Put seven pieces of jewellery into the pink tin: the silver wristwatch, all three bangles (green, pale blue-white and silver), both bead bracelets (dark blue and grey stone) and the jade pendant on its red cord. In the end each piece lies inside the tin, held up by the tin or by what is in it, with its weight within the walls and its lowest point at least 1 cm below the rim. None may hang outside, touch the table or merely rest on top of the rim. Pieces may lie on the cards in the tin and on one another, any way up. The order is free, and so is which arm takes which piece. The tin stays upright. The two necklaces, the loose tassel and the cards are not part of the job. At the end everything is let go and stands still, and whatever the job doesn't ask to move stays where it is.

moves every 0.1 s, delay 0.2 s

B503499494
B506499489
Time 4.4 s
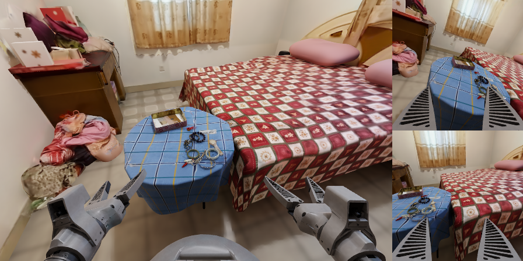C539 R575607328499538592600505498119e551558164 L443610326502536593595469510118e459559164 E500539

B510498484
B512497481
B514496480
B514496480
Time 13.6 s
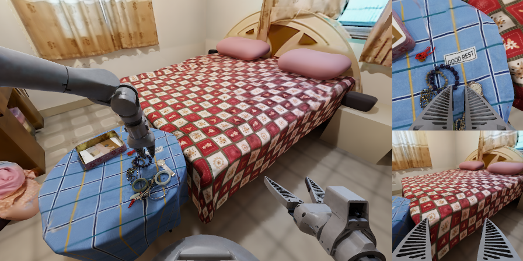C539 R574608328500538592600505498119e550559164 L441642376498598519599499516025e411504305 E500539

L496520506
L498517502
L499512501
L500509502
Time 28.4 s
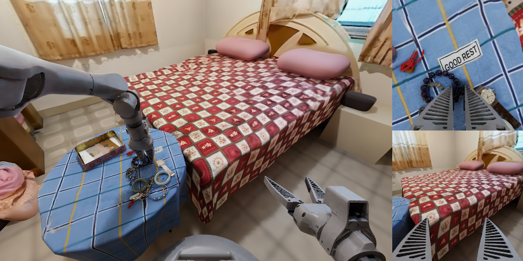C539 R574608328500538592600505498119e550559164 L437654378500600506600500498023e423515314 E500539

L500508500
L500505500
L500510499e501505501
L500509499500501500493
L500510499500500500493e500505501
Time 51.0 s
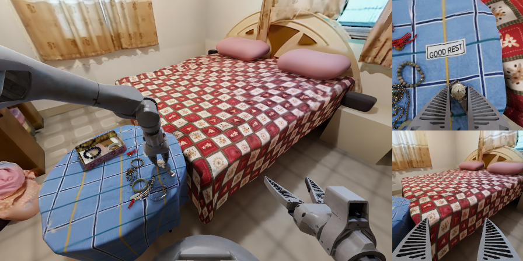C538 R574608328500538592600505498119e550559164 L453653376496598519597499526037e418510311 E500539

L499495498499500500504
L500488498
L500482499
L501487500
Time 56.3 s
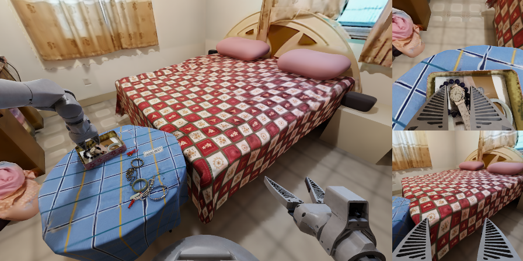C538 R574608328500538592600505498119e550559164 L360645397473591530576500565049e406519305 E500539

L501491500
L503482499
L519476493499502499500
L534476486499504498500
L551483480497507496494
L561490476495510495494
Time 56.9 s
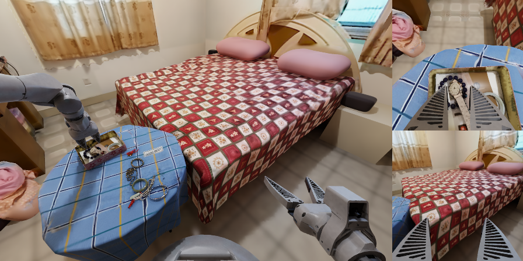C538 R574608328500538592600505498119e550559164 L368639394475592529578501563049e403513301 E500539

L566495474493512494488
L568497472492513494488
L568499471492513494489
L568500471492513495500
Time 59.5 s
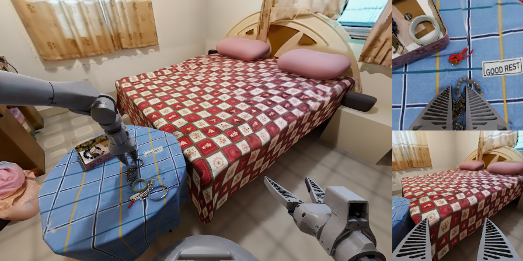C538 R574608328500538592600505498119e550559164 L417653375496599515595499532025e405511303 E500539

L499502499499500500495
L501501499500500500495
L502501498500500500495
L501500499500500500495
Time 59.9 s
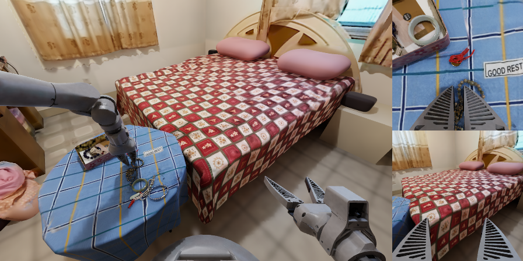C538 R574608328500538592600505498119e550559164 L417654376495599515595500532018e406512304 E500539

L499500499500500500495
L499500499500500500495
L500500499500500500495
L500500500500500500495
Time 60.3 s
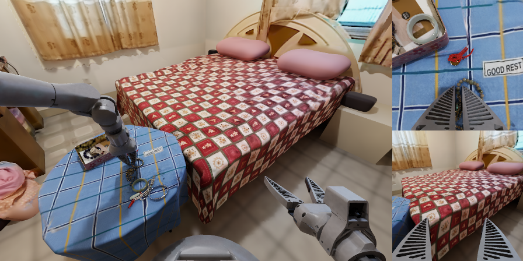C538 R574608328500538592600505498119e550559164 L417654375496599515595499532009e405512304 E500539

L499500500500500500495
L499500500500500500495
L499501500500500500507
L500497500
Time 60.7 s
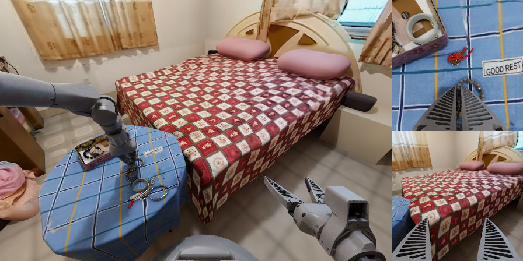C538 R574608328500538592600505498119e550559164 L417653375496599515595499532007e405512303 E500539

L500494500
L500488500
L501483499
L502488499
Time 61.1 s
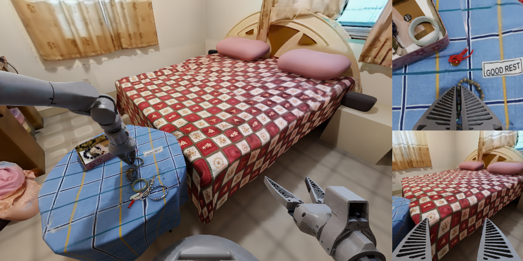C538 R574608328500538592600505498119e550559164 L416651376495599515595500532007e405511303 E500539

L502496499
L502500498
L502501498
L502501498
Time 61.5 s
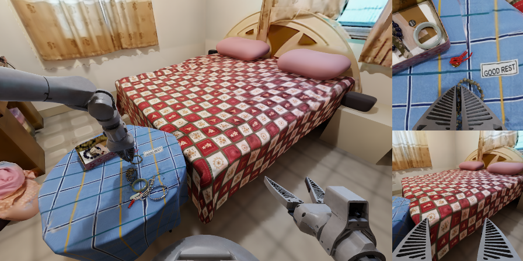C538 R574608328500538592600505498119e550559164 L416648376495599516595499532007e404509302 E500539

L502501498
hold
hold
hold
hold
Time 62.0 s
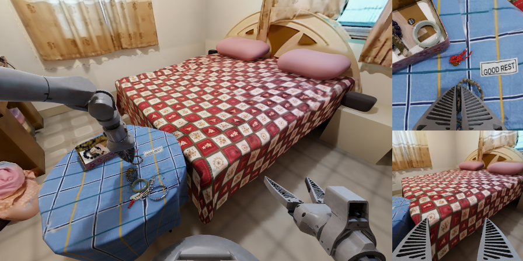C538 R574608328500538592600505498119e550559164 L417648375496599515595499532007e404508301 E500539

L500491500500500501505
L500482501501501501500
L497471505503503500500
L493464507504504501500
L480472517505506502500
L470483526506507502500
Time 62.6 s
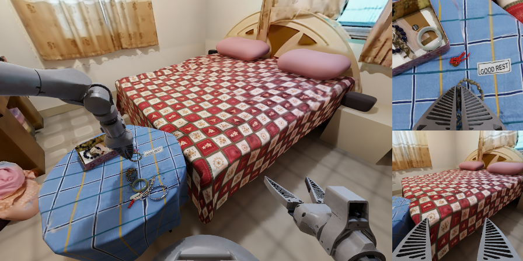C538 R574608328500538592600505498119e550559164 L416638376495598518596499529007e402505299 E500539

L458492534507508502500
L452496540508510502500
L449501539508510502500
L449502539508510501500
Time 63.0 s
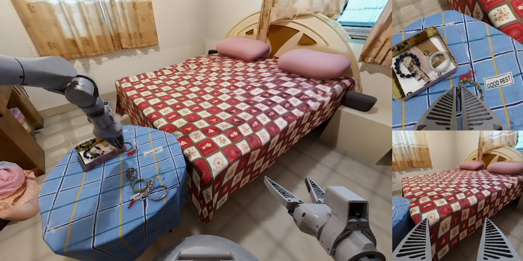C538 R574608328500538592600505498119e550559164 L400634389495596528599500517007e402505298 E500539

L455505535507508501500
L460507531505506501500
L473518521503505501500
L482527512502504501500
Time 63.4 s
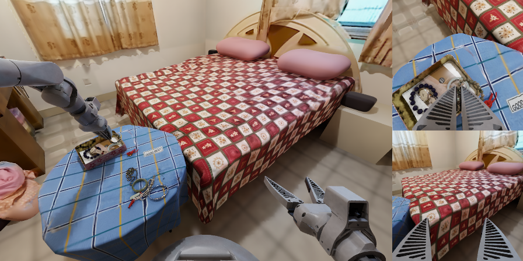C538 R574608328500538592600505498119e550559164 L382634404499592539600499505007e406511304 E500539

L492528504
L496524500
L500517500
L501511501
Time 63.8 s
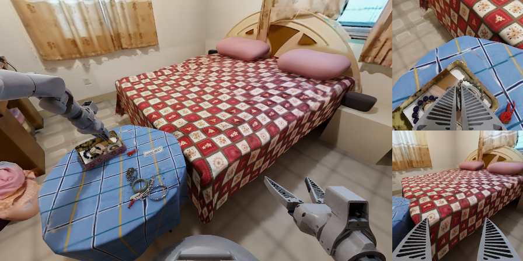C538 R574608328500538592600505498119e550559164 L377643407500591540600500502007e411520309 E500539

L502507501
L502505501
L502503502501500500516
L503502502501500500516
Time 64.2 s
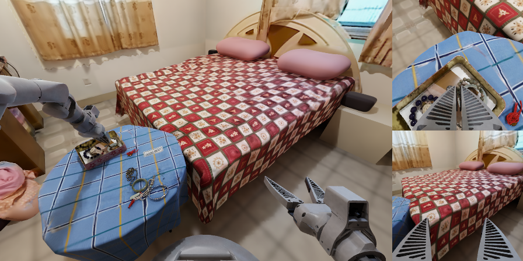C538 R574608328500538592600505498119e550559164 L376646407499592540600500502007e413523310 E500539

L503500502500500500510
L502498503
L503499503
L503500501
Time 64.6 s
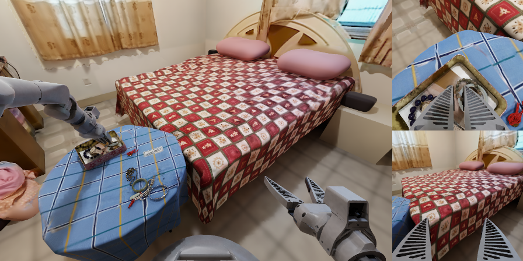C538 R574608328500538592600505498119e550559164 L376647407498592540600501502021e412523310 E500539

hold
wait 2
L501492500
L501483500
L508474492500501500500
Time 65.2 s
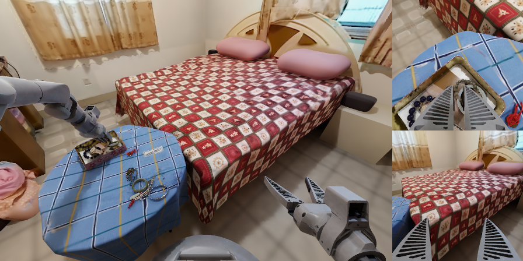C538 R574608328500538592600505498119e550559164 L378646407499592540600500501021e411521309 E500539

L516470483499503501500
L531477471499505500500
L542486463498507500500
L549493457497509499500
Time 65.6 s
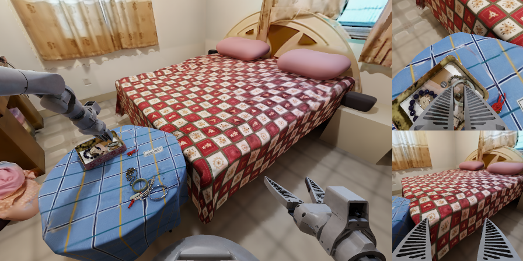C538 R574608328500538592600505498119e550559164 L385638400500592538600501497021e404511301 E500539

L552494457497510499500
L551496456496511500500
L551496456496512501500
L551497455495513501500
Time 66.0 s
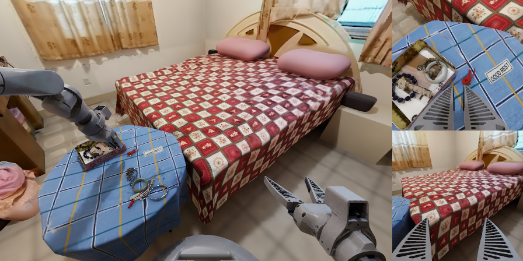C538 R574608328500538592600505498119e550559164 L406637382506594532599500483021e394504290 E500539

L553498454495513501500
L552499455495513502500
L552499454495513502500
L551499454496513502500
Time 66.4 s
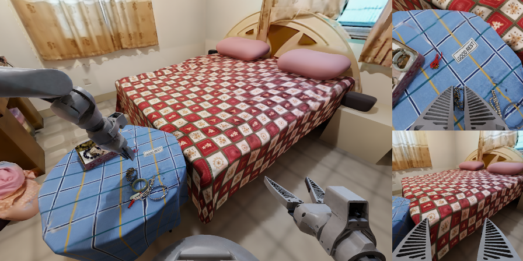C538 R574608328500538592600505498119e550559164 L428636364510597524594500465021e392501286 E500539

L551500454496512502500
L551500455496511503500
L551500457497511503500
L543507464498509502500
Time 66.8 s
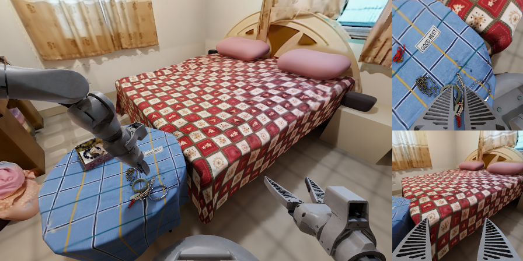C538 R574608328500538592600505498119e550559164 L448636345510598516587499450021e395498288 E500539

L535514469498506501500
L520519482499504501500
L508521492
L501513499
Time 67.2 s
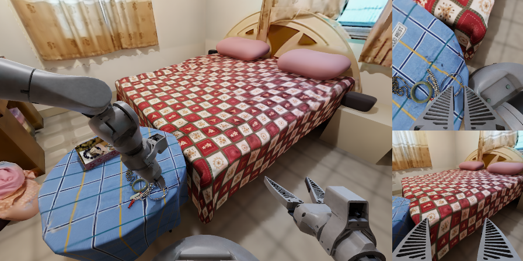C538 R574608328500538592600505498119e550559164 L463640333510599513582499442021e400497293 E500539

L499505500
L498501502
L498501502
L498501502
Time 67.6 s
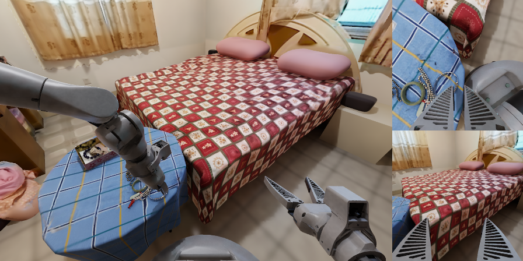C538 R574608328500538592600505498119e550559164 L463643332510599512581499442021e402499296 E500539

L498501503
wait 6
L503508503
L505516507499499500500
L506519505
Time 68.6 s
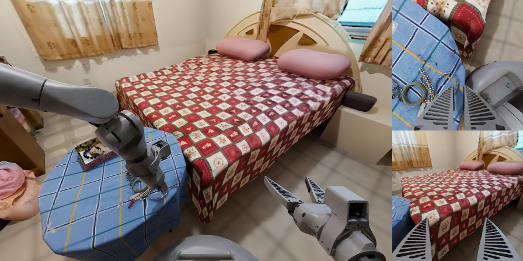C538 R574608328500538592600505498119e550559164 L463644333509599513581500442021e402500297 E500539

L505519502499499500500
L504514499
L503511500
L502507501501500500495
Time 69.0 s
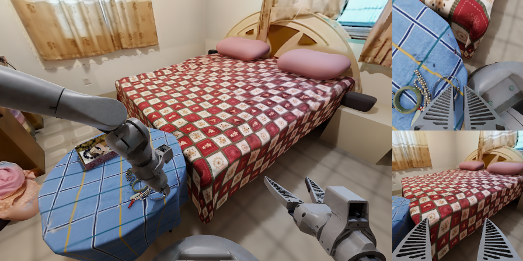C538 R574608328500538592600505498119e550559164 L464651334509599512582500443021e405503301 E500539

L502505501500500499495
L502503499500500499495
L501501499500500500495
L501500499500500500495
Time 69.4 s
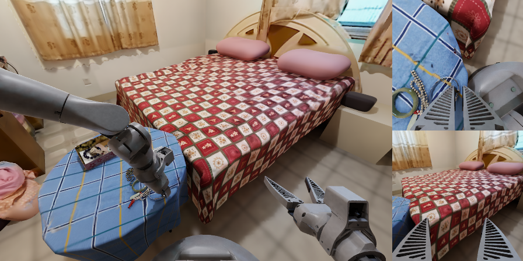C538 R574608328500538592600505498119e550559164 L464653335509599513582500443016e406505302 E500539

L501500498499500500495
L502500498499500500495
L502500498499500500495
hold
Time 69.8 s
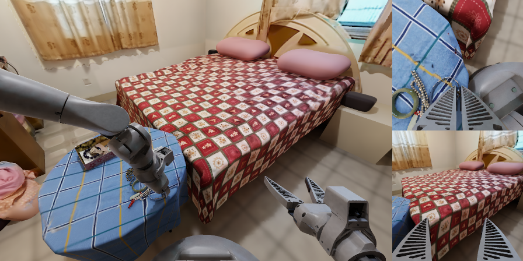C538 R574608328500538592600505498119e550559164 L464653335509599513582500443003e406505302 E500539

hold
hold
L500496500500500500507
L500493500
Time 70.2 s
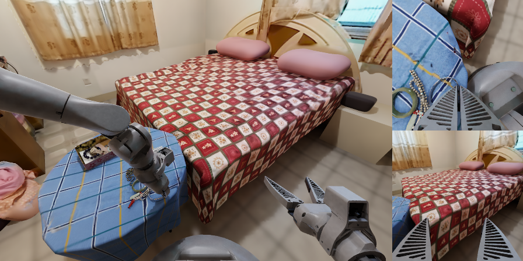C538 R574608328500538592600505498119e550559164 L464653335509599512582500443002e406505302 E500539

L500486501
L500481502
L501487503
L500494503
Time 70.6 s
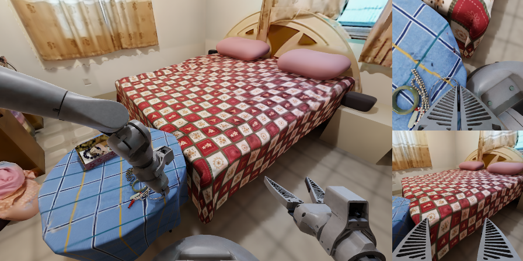C538 R574608328500538592600505498119e550559164 L464649334509599512583500444002e406503301 E500539

L500498501
hold
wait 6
L500490500501500499505
L500480500
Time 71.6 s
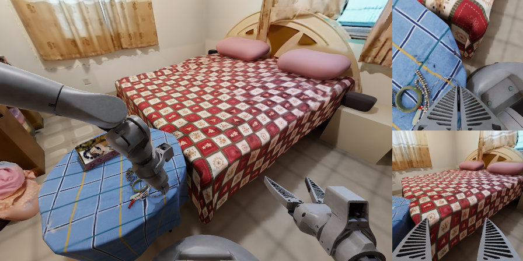C538 R574608328500538592600505498119e550559164 L464648335508599512582500443002e404501299 E500539

L490470506501499499500
L482464512502499499500
L468472522503499498500
L456482529504499497500
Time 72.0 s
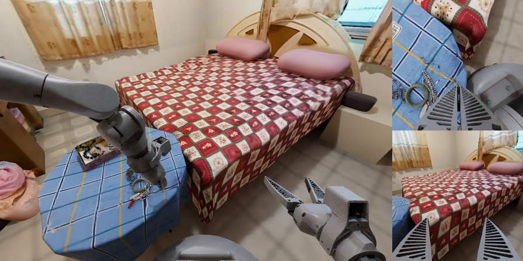C538 R574608328500538592600505498119e550559164 L461637336510599514583500444002e400498293 E500539

L443492536505498497500
L439497538505497497500
L437500538505496497500
L437501537505496496500
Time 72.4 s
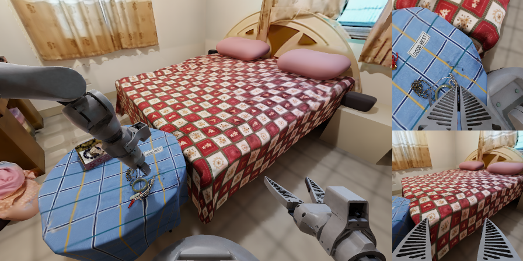C538 R574608328500538592600505498119e550559164 L441633350514597521583500444002e390500281 E500539

L437502536505497496500
L437502536505497496500e496503493
L438501538506497496500e501499502
L437494545508498497500
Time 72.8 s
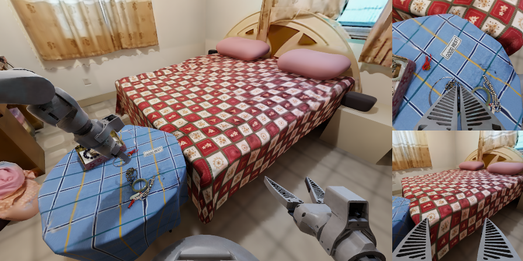C538 R574608328500538592600505498119e550559164 L417634364519594527585499447002e385504275 E500539

L437497543507498498500
L436504537505498498500
L436506536504499498500
L436509534503499499500
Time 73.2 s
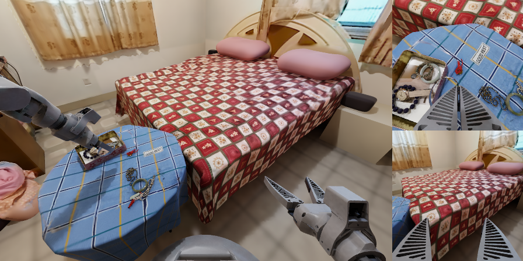C538 R574608328500538592600505498119e550559164 L393632382523590538586499450002e388507281 E500539

L447519527502499500500
L459529520501500501500
L476532508
L489534499
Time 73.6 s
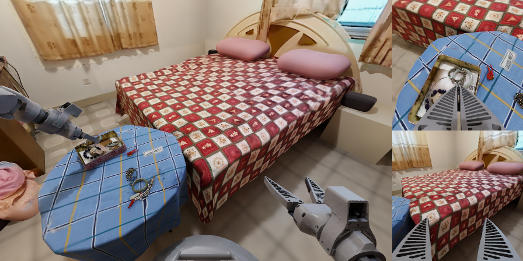C538 R574608328500538592600505498119e550559164 L371634396524587544588500452002e396517295 E500539

L498524497
L500518497
L501510498
L501508498
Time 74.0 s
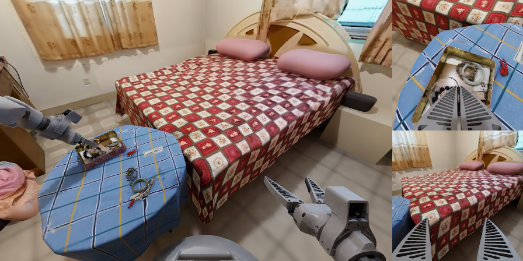C538 R574608328500538592600505498119e550559164 L368643396523588543587501451002e402528302 E500539

L501505499500500499514
L502504499500500499514
L501503498500501500510
L501502499
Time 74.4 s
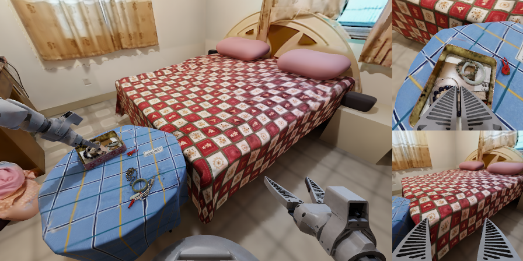C538 R574608328500538592600505498119e550559164 L368644396523587543587500452013e403531303 E500539

hold
hold
L501502499
hold
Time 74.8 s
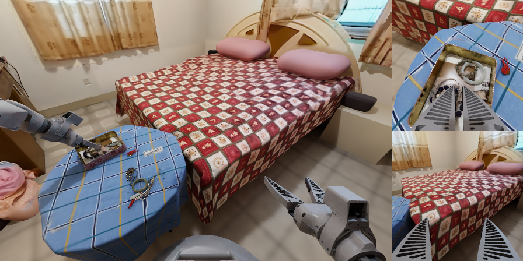C538 R574608328500538592600505498119e550559164 L368644396524587543587500451014e402530303 E500539

hold
L501492499
L502484498
L511475492499502501500
L523473484498506501500
L542477478497513502513
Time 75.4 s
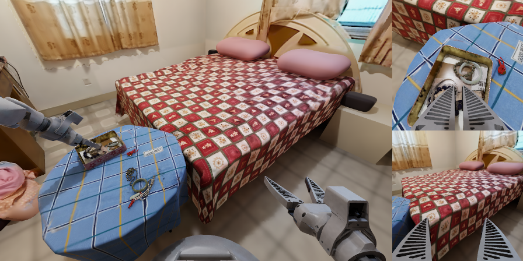C538 R574608328500538592600505498119e550559164 L371642393523589540586500449014e399523299 E500539

L551486472496519504513
L557491468495525505507
L557494468495527506500
L560496467495529507500
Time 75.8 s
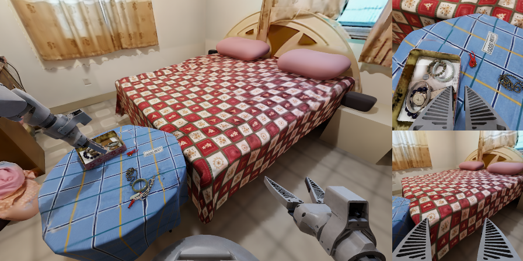C538 R574608328500538592600505498119e550559164 L389638380527593526570500428026e394509292 E500539

L561497466495530508500
L560498466496529508500
L559499464497527509500
L550502469499521508500
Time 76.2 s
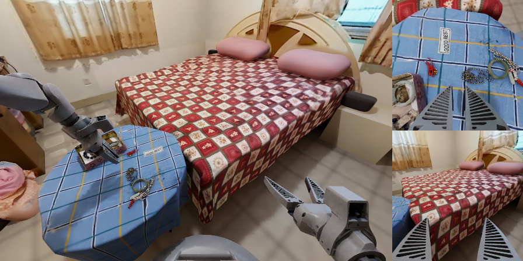C538 R574608328500538592600505498119e550559164 L413638365523597508535499406026e396501290 E500539

L542505474500516506500e505493502
L524511484500510504500e501503503
L512515491499505502500
L502511496
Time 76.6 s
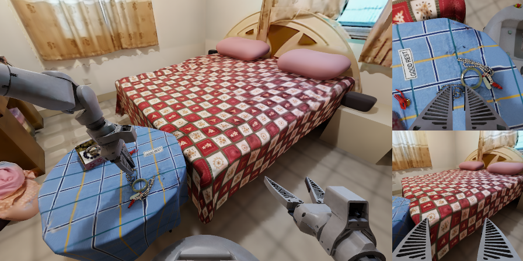C538 R574608328500538592600505498119e550559164 L430640355516599502511500401026e399496292 E500539

L500504500
L499500502
L499499503
L499499502
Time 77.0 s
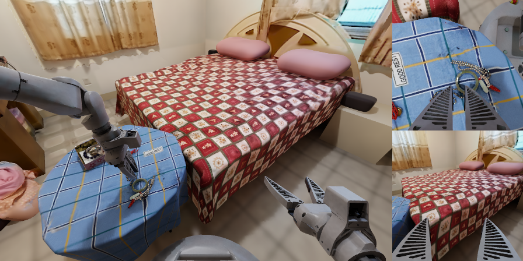C538 R574608328500538592600505498119e550559164 L431643354515599500510499400026e400498293 E500539

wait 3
L506507501
L512515502
L510521497
L504522496
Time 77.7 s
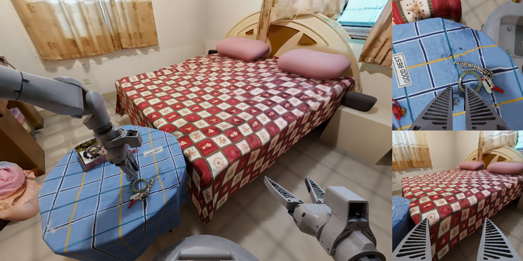C538 R574608328500538592600505498119e550559164 L433645356515599502509501400026e401499295 E500539

L502517496
L503514496
L503510497500500499495
L503508497500500499495
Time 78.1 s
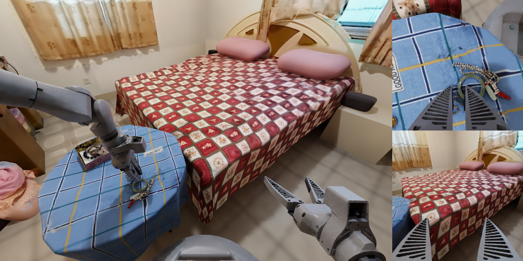C538 R574608328500538592600505498119e550559164 L433651355514599502509500400026e402502298 E500539

L502505497499499499495
L501503497499500499495
L502501498499500499495
L501502497499500499495
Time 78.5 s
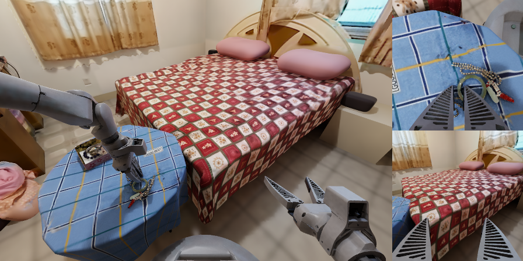C538 R574608328500538592600505498119e550559164 L433653355515599502510501400018e402503298 E500539

L501502497499499499495
L501502497499500500495
L501501498499500500495
L500500498499500500495
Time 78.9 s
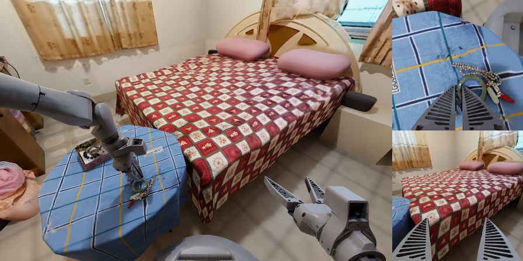C538 R574608328500538592600505498119e550559164 L434653355515599502509500400010e402503298 E500539

L500500499500499500495
L501500500500500500495
L501500500500500500495
L500497500500500500507
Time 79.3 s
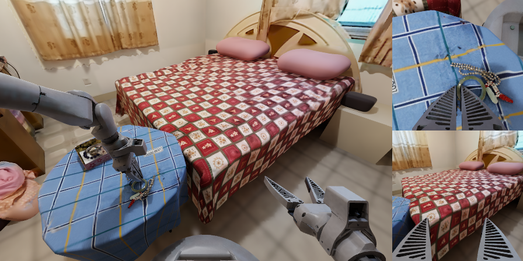C538 R574608328500538592600505498119e550559164 L434653355515599501510500400008e402503298 E500539

L500493500
L500487500
L499483499
L499488500
